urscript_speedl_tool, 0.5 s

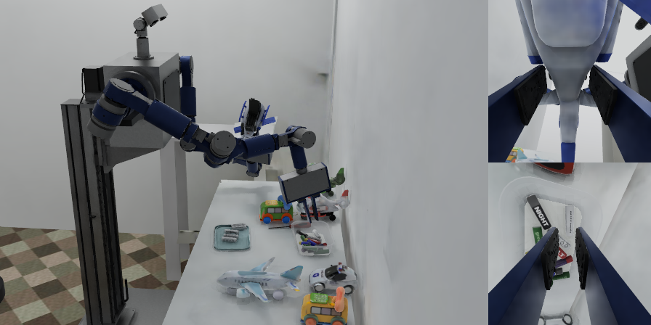R 226 788 1630, 24 97 6, 95 -25 21, 17. L 20 566 1858, -5 -75 -66, -97 -13 22, 45. Camera 868, 0 34 94, 100 0 0

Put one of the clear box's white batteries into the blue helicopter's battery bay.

speedl(in_tool([0.005, 0.003, 0.094, 0.00, 0.00, 0.00]), a=5) # right
rq_move(205) # right
speedl(in_tool([0.025, -0.006, 0.003, -0.16, 0.14, 0.44]), a=5) # left
rq_move(255) # left
